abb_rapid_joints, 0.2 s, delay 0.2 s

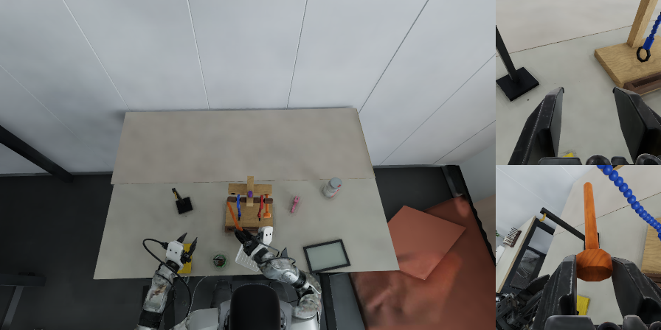R joints -36 -20 30 -40 95 19 -59, 271 53 188, 72 65 -25, 31 -62 -72, 24. L joints 35 62 31 -33 -65 16 -13, 255 226 132, 87 -34 -35, -36 -93 1, 37. Camera 78 22 1104, 44 1 -90, 3 -100 1
T_ROB_R: MoveAbsJ [-36.0,-20.4,30.1,-39.8,94.6,19.2,-59.5], vmax, fine, tool0;
T_ROB_R: g_MoveTo 23.5;
T_ROB_L: MoveAbsJ [34.8,62.3,30.5,-33.2,-65.0,15.7,-12.8], vmax, fine, tool0;
T_ROB_L: g_MoveTo 36.6;

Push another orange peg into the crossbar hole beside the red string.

T_ROB_R: MoveAbsJ [-38.1,-10.9,43.7,-31.8,78.5,-3.1,-66.3], vmax, fine, tool0;
T_ROB_R: g_MoveTo 10.3;
T_ROB_L: g_MoveTo 37.6;
